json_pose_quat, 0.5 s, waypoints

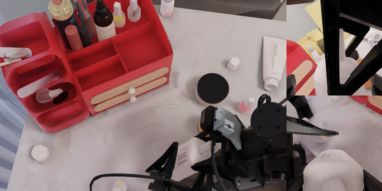R 52 -115 172, 15 79 -60, 87 -39 -30, 63. L 46 -95 163, 81 -59 -2, -52 -70 -49, 88. Camera -39 24 829, 34 -8 -94, -23 -97 0
{"right": {"position": [0.052, -0.115, 0.172], "rotation": [0.346, -0.784, -0.429, -0.285], "gripper": 0.063}, "left": {"position": [0.046, -0.095, 0.163], "rotation": [0.041, 0.601, -0.388, 0.698], "gripper": 0.088}}

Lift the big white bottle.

{"right": {"position": [0.048, -0.110, 0.193], "rotation": [0.366, -0.780, -0.403, -0.310], "gripper": 0.022}, "left": {"rotation": [0.041, 0.600, -0.389, 0.698], "gripper": 0.089}}
